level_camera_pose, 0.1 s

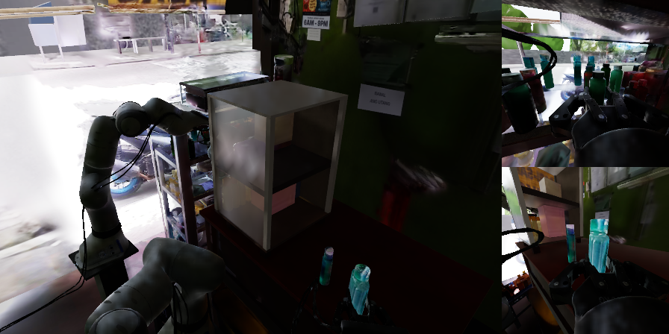R 267 636 520, 15 0 99, 99 0 -15, 41. L -197 624 1506, -43 0 90, 90 0 43, 42. Camera 677, 0 46 89, 100 0 0
R567659380515500599599500485041 L451656627457500590590500543042

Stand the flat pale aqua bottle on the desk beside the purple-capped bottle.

R566658376515500599599500485055 L452656623457500590590500543052
